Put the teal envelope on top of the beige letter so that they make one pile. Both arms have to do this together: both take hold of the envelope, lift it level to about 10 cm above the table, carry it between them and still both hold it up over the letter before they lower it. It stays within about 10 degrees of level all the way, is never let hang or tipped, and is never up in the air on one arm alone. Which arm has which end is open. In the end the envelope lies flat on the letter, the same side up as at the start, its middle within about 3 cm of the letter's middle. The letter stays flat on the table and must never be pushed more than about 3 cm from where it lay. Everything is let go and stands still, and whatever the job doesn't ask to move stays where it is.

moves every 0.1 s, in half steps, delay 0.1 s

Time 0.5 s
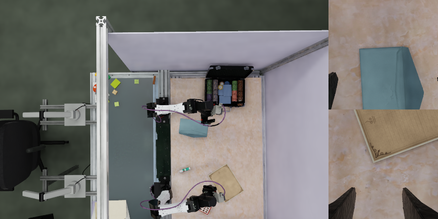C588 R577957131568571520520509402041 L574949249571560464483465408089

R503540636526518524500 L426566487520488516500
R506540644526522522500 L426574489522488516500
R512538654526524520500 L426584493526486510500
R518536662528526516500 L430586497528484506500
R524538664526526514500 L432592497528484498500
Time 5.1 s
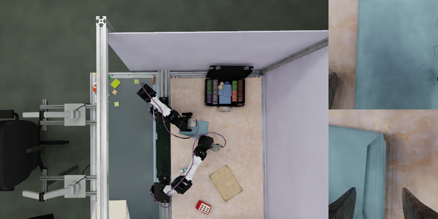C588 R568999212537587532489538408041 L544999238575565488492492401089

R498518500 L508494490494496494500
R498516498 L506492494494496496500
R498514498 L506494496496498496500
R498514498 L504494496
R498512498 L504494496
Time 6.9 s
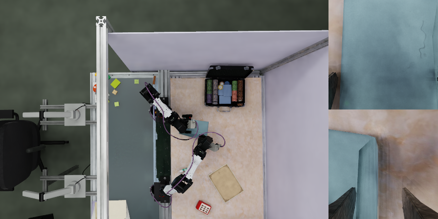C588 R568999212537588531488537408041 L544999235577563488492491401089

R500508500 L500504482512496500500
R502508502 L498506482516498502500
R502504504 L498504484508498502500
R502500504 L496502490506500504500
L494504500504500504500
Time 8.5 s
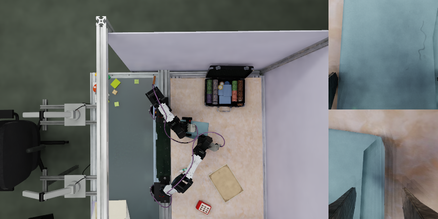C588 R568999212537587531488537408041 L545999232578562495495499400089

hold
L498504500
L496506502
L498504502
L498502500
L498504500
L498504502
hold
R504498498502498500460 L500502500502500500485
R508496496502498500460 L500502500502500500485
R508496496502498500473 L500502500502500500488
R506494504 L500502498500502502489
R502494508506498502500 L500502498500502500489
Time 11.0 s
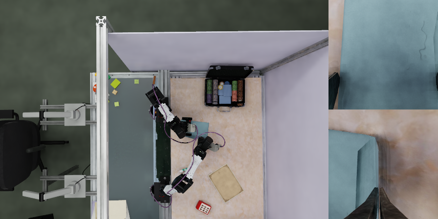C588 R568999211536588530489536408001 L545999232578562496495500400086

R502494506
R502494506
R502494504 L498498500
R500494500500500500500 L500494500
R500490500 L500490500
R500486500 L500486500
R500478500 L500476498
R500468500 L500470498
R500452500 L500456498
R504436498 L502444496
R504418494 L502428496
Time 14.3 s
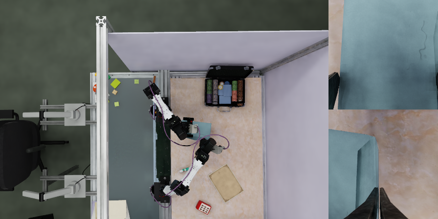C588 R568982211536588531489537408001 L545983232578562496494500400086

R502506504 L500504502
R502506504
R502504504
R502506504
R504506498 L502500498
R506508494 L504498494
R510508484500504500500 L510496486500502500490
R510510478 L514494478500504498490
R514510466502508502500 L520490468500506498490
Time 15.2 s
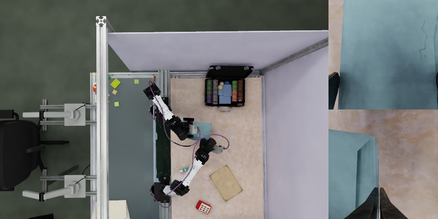C588 R568983210537588530490536407001 L545984231578562496495500400086

R519506454504510502500 L526486458498510498490
R523500444504512502500 L531480450496512496490
R525492438504512500500 L535474444492512494490
R527490438504512500500 L537474444492512494490
R527490438506512500500 L537478446494512494490
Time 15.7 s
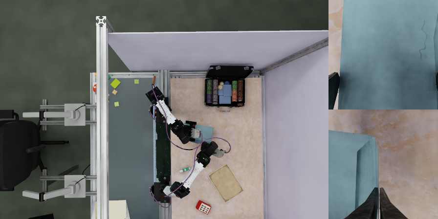C588 R571985203537589527485534407001 L549985225577563495491503401086

R527492438506512500500 L537478446494512494490
R525494438506512500500 L537480444494514494490
R525494438506514502500 L537480444494514494490
R525496438506514502500 L537480444496514494490
R525496436506514502500 L537478444496514494490
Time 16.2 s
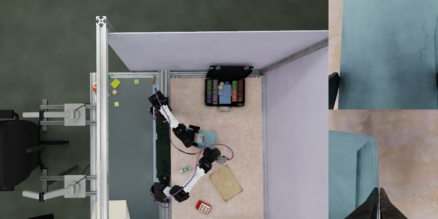C588 R576984193540588525480535408001 L555985216578562490485502401086

R525498436506514502500 L537480444496516494490
R525498434506514502500 L537478444496516494490
R525498436506514502500 L537480444496516494490
R525500434506514502500 L537480442498516496490
R525500432506514502500 L537480440498516496490
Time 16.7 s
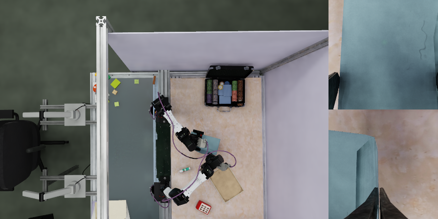C588 R581984183541588523475535410001 L561984207578560485479502402086

R525500432506514502500 L539480440498516496490
R523500432506516502500 L537480440496516494490
R523502432506516502500 L539482440496518494490
R523502432506516502500 L539482440496518494490
R525502430506516502500 L539482436498518496490
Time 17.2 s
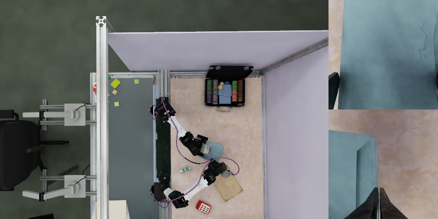C588 R586983171543588520469535412001 L568984197578559479473501404086

R525502428506516502500 L539482436498518496490
R525504426506516502500 L539482434498518496490
R523504426506516502500 L539482434498518496490
R525504426506516502500 L541482432498518494490
R525504426506516502500 L541482432498518494490
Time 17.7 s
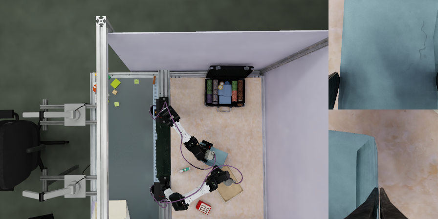C588 R590983160544588517463535414001 L575984187577558473466501406086

R525504424506518502500 L541482430498520494490
R525504422506518502500 L543482430498520494490
R527502420506518502500 L545482426498520494490
R527502420506518502500 L545482426496520494490
R531500418506518502500 L547480425496520494490
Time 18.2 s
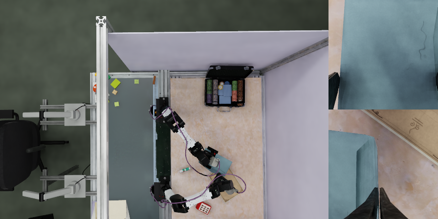C588 R597983145545588512454535418001 L583984174575556465457501410086

R533500418506518500500 L549480425496520494490
R537498416506518500500 L553478423498520494490
R539500416506518502500 L555480421498520494490
R539506416506518504500 L555484423498520494490
R537512418508518506500 L553490425500520496490
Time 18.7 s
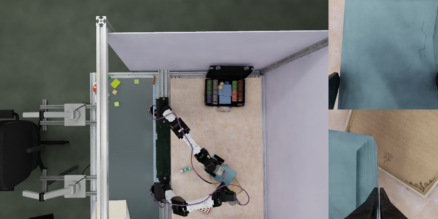C588 R602980130549587507447536423001 L592982160572553456448500414086

R521520444508514510500 L533494448502516498490
R519522444510514510500 L531496446502516500490
R519520442510514510500 L531496444502516500490
R517518452510512508500 L527494454502514500490
R517520450508512508500 L527498452500514500490
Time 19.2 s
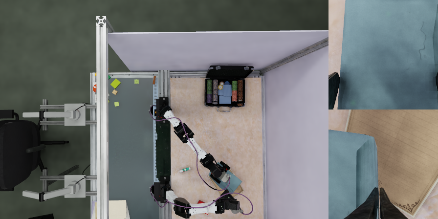C588 R610979115551586502441537428001 L602981146569550449441500420086

R512522458510512510500 L520502460502512500490
R516520456510512508500 L524500458502514500490
R512522458510512508500 L522502460502512500490
R506524468510510510500 L514506468504512500490
R504524476512508510500 L510506476504510500490
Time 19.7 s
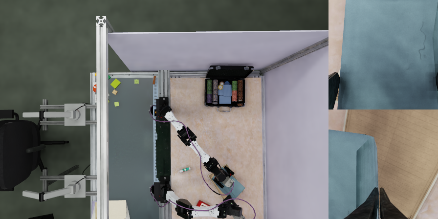C588 R613979106551586499437536431001 L608982137567549444436499423086

R504522482512508510500 L508506482504508500490
R500522486512506508500 L504506486504508502490
R500522488512506508500 L504508488504508502490
R500522488512506508500 L504510488504508502490
R502524488512506508500 L504512488504506502490
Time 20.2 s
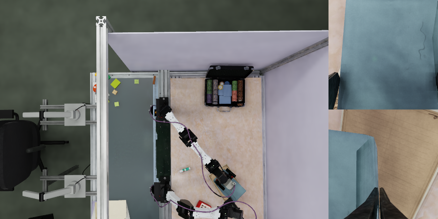C588 R615980102550586497435536433001 L610982134566548442434499425086

R500524490512506508500 L504514490504506502490
R498524494512504508500 L500514494506506502490
R496520500512504508500 L498510500506504502490
R496518502512504506500 L496508502506504502490
R496518504512502506500 L496508504506504502490
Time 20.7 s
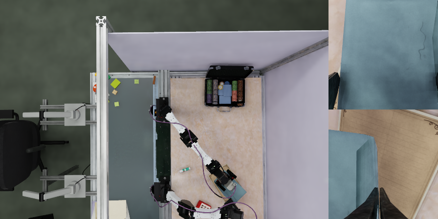C588 R616981100550587497434535434001 L611983132565548441433499426086

R496518504512502506500 L496508504506504502490
R496518504512502506500 L496508502504504502490
R496514502508504506500 L496506502
R498506500506504504500
hold
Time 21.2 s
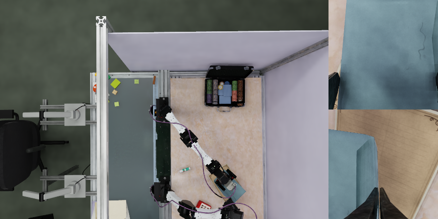C588 R615983101547588500433536436001 L611984132564550441432500426086

R500496500
R502496500
R502496500
R502496500
R502496500
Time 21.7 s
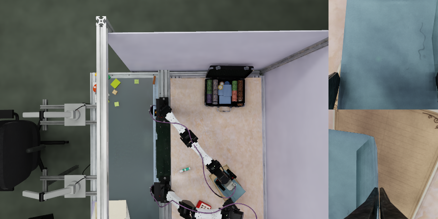C588 R615984101546589501432536437001 L611984132563550441432500427086

R502496500
R502496500
R502496500
R502504502 L500508500
R502514500 L500518500
R502532502 L500536500
R500552504 L498554502
R496574508 L494574506
R496586508 L492582508506498504490
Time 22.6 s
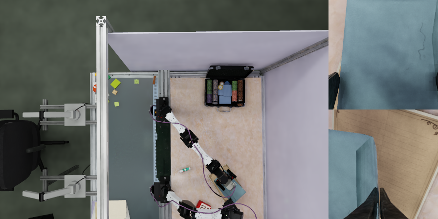C588 R615986100547588500431537437001 L612987131564547439431499427086

R498586510 L494584508506498504490
R500580510 L494578510506498502490
R502564508 L496562508
R504556506 L498556506
R506550504 L500550504
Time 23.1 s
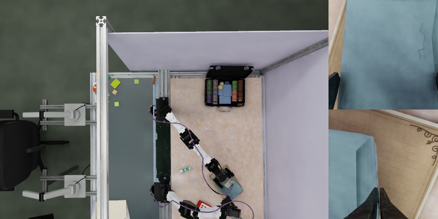C588 R614998100546589501431536438001 L611999132563548439431499428086

R506548502496498496500 L500550504
R504548502 L500550502
R502548500 L496550502
R502544500 L496546502
R500544500 L496546502
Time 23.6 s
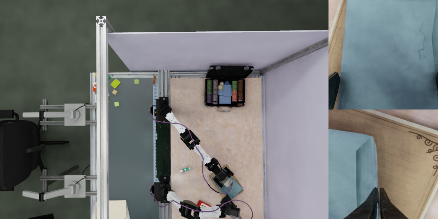C588 R615999101547588502431538438001 L611999132563548439431500428086

R500542500 L496542502
R500540500 L496542502
R500534500 L494536502
R498530500 L494532502
R498526500 L494528502
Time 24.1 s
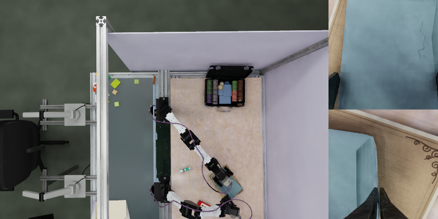C588 R615999101547588502431538438001 L612999132563548439431500428086

R498526500 L494528502
R498526500 L494528502
R498526500 L494526502
R498522500 L494524502
R500516500 L494518502
R498510500 L494514500
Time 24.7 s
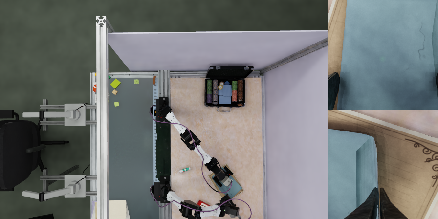C588 R615999101548588502432539438001 L612999133564548440431501428086

R498510500 L494514500
R496508498 L494514500
R496506496 L494512500
R496506496 L494512500
R496504496 L494510500
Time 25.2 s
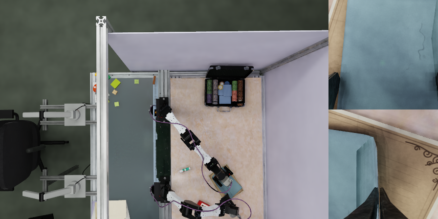C588 R615999101548587502432539438001 L612999133564548440431501427086

R494504496 L494510500
R494502496 L496510500
R494502494 L496510500
R494502496 L496510500
R494500498 L496510500
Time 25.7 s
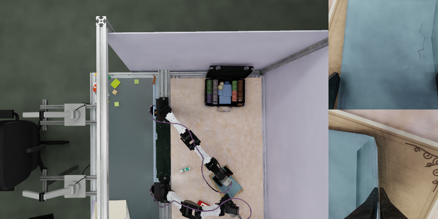C588 R615999101548588501432538437001 L612999133564548440432501427086

R496500500 L496508500
R496500502 L496508502
R496500502 L496508502
R496500502 L498508502
R496500502 L498508502
R496500502 L498508502
R496500504 L498508504
R498500502 L498508504
R498500504 L498508504
R498498504502498500540 L498508504
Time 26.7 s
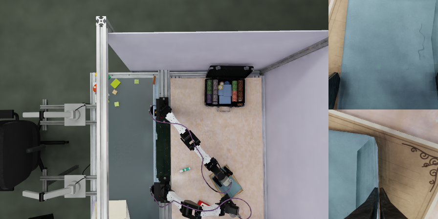C588 R615999101548588500432537437001 L611999132564548440432500427086

R498498504502498500540 L500508504
R498500504502498500533 L500506504
R492502506 L506506510
R490502506 L510506512
R490502506 L510504512
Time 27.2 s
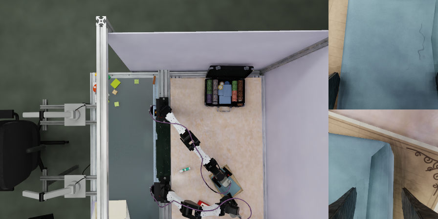C588 R616999100549587499432538437040 L610999131564548440431500428086

R490504504 L510504512
R490502506 L510504510
R490502506 L510504510
R490500504 L508502508
R492496502 L508502508
R492488498 L508502508
R492482496 L506502508
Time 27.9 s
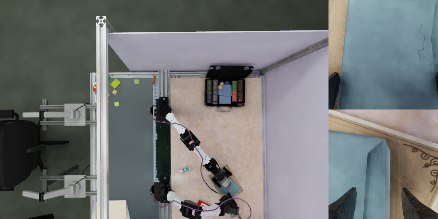C588 R615999101548588500432537437040 L610999131564548440431500428086

R490462492 L504502506
R488440484 L502502504
R492410478 L502502502
R500386472498500492500 L502502502
R510376472498500490500 L502502502
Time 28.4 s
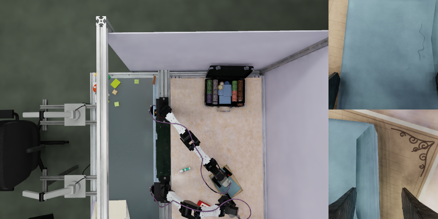C588 R612999100544590501430535438040 L610999131564548440431500428086

R506396478498498490500 L502502502
R500418482 L502502502
R496438484 L502502504
R502440484 L502502504
R506442484 L502502504
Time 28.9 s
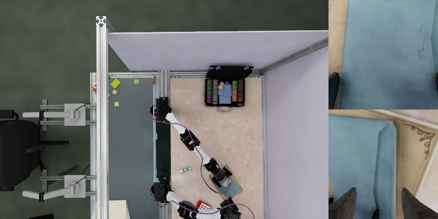C588 R613993097546589501431536438040 L610999131564548440431500428086

R506450486 L502502504
R504460486 L502502502
R504464486 L502502502
R506464484 L502502502
R506466484 L502502504
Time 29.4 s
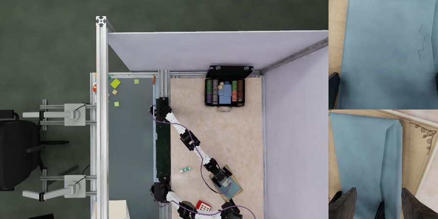C588 R614986096547588501431537437040 L610999131563548440431500428086

R506474486 L502502502
R504482488 L502502502
R504490490
R504492490 L502502504
R506490490 L502502502
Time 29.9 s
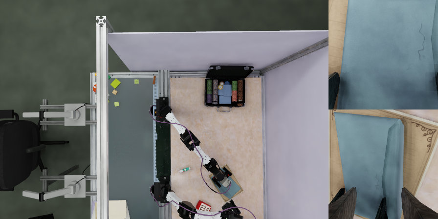C588 R614983095547588501431537437040 L610999131563548440431500428086

R508490490
R508492490 L502502504
R506496494 L502502504
R502504498 L502502502
R500506502 L502502502
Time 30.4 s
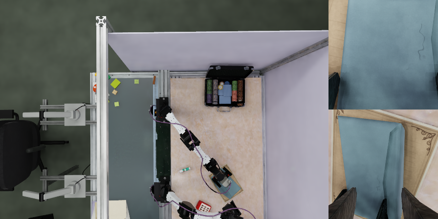C588 R615981094548587500432538437040 L610999131563548440431500428086

R500506502 L502502502
R500504502 L502502504
R500504500 L502502504
L502502502
L502502502
L502502502
L502502504500500502514
L502502504500500502505
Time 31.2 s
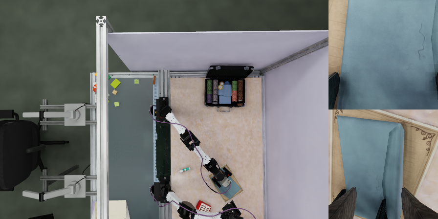C588 R615982094548588500432538437040 L610999131563548440431500428086

L502502502
hold
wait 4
L502498502
L502496500
L504490500
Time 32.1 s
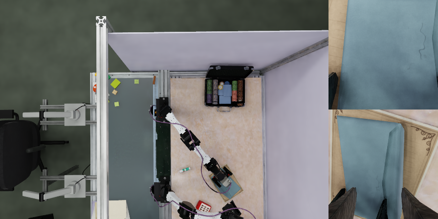C588 R615982094548588500432538437040 L610999131563549439431499428089

L504486500
L504468500
L504450498
L498414506
L494380512496498494500
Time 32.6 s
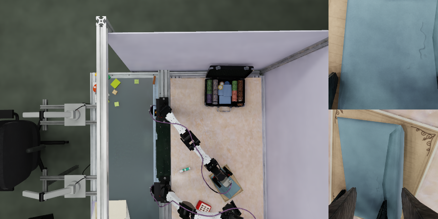C588 R615982094548588500432538437040 L609999132561552441431499428089

L474350532494498492500
L480352528492498490500
L492356516486498484500
L520354488476498476500
L530354474470498472500
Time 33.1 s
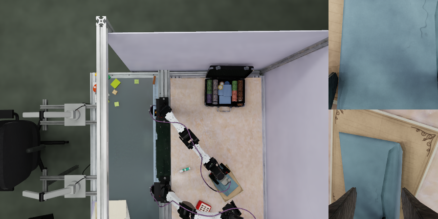C588 R615982094548588500432538437040 L602999140555565447431501428089

L530352474470498472500
L530352474470498472500
L530354472470498472500
L530356470470498472500
L508336492470498474500
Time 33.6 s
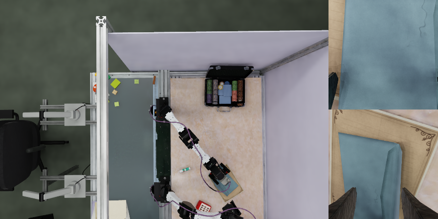C588 R615982094548588500432538437040 L602999140556564447430501428089

L508356494472498476500
L506390496478498480500
L516430482480498484500
L516478482488498490500
L512500484492498494500
